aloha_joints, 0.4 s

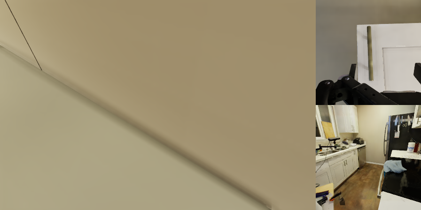R joints 11 -42 -49 -97 -43 129 14, -554 -246 625, -68 -54 -49, 61 -79 3, 88. Camera -106 -1218 1119, 20 72 -66, 96 -26 0
[0.184, -0.737, -0.855, -1.689, -0.745, 2.257, 0.247, 1.00]

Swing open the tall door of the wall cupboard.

[0.211, -0.731, -0.890, -1.652, -0.765, 2.274, 0.221, 1.00]
